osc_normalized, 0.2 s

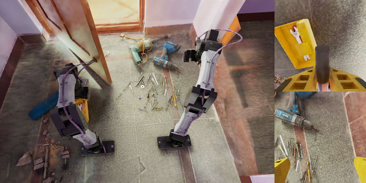R 420 -385 262, 48 -6 -87, -15 -99 -1, 94. L 261 289 161, -7 -2 -100, -5 -100 2, 16. Camera -142 -7 964, 47 -3 -88, -8 -100 -1

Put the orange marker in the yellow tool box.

[0.000, 0.000, 0.000, 0.000, 0.000, 0.000, -1.00, -0.028, 0.171, -0.035, -0.033, 0.009, 0.105, 1.00]
